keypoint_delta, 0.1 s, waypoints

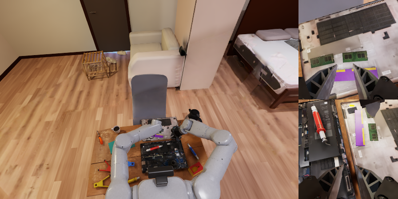R 158 1165 567, -50 87 7, 14 0 99, 21. L 18 1178 641, -1 92 39, 98 9 -19, 29. Camera 1251, -3 75 66, 100 3 0

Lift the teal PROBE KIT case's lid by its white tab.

R433520524499501479504501519 L457467458464505496480490507
